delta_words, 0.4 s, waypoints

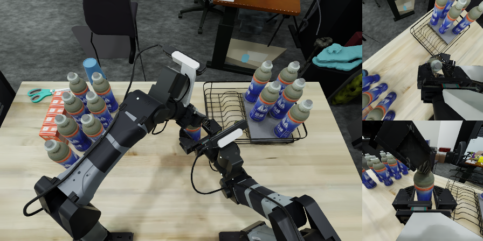R 46 670 370, -54 12 83, 84 0 54, 63. L 48 584 373, 49 76 43, 72 -8 -69, 38. Camera 848, 1 86 50, 100 -1 0

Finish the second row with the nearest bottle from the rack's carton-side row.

R right 1 tipaway 0 open 29 L right 2 away 1 tipaway 0 close 38
